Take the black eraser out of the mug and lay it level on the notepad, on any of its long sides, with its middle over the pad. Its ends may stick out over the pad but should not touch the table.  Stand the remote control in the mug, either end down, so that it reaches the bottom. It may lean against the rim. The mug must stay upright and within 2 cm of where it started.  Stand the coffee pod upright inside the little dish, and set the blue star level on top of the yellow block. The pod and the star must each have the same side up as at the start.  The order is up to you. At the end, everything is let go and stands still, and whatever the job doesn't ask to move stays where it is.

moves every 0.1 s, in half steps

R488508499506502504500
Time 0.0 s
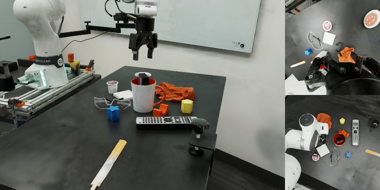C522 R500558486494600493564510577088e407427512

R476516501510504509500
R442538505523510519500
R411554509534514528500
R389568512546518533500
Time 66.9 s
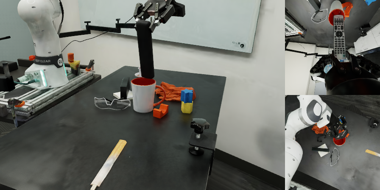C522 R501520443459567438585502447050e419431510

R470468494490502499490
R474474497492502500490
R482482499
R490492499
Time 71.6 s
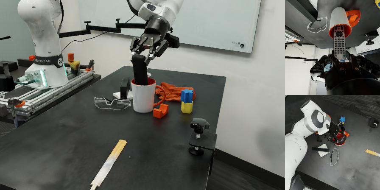C522 R497548443459564436584500446050e429435509

hold
hold
R502500502500500500534
R502500500500500500534
R502500500500500500534
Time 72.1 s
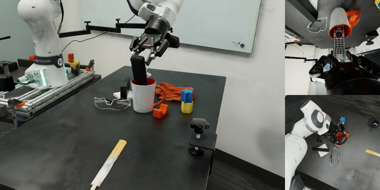C522 R497548444459564435584500446062e429435509

R500500500500500500527
R494480498500502500518
R490460497500502500510
R486422491
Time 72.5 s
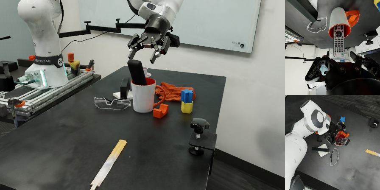C522 R497546443459565435584499446084e428434509

R483390487
R485392485
R491404483
R495438488
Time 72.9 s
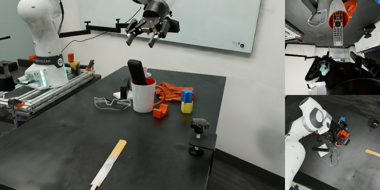C522 R496533442460565435584497446084e421431509

R496466492502500506500
R496486496502500508500
R498492496502500508500
R498492496500500508500
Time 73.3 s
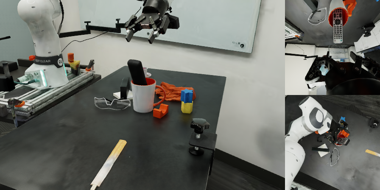C522 R496531441460565436584498446084e419431509

R498492496500500508500
R500494498
R504496498
R506498498
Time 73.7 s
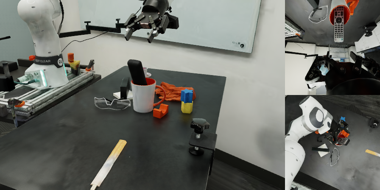C522 R495530441459564435584500446084e419431509

R506500500
R504502502
hold
hold
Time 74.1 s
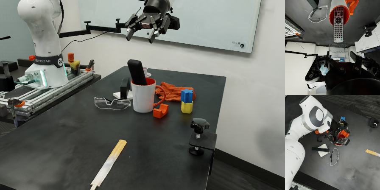C522 R496530441458564435584501446084e421431510

hold
hold
hold
hold
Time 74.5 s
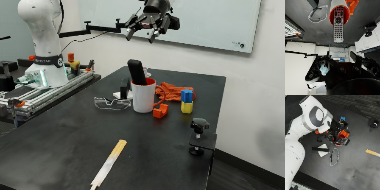C522 R496530441458563435584501446084e421431510

hold
hold
hold
hold
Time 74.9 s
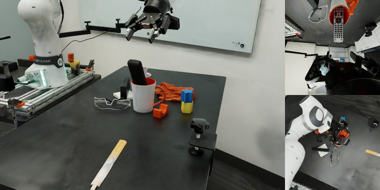C522 R496530441458563435584501446084e421431510

hold
hold
hold
hold
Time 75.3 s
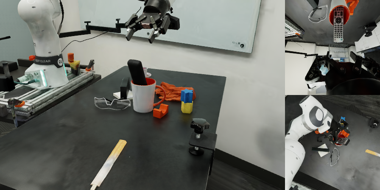C522 R496530441458563435584501446084e421431510

hold
hold
hold
hold
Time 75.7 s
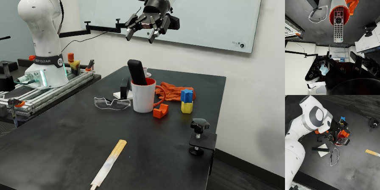C522 R496530441458564435584501446084e421431510

done
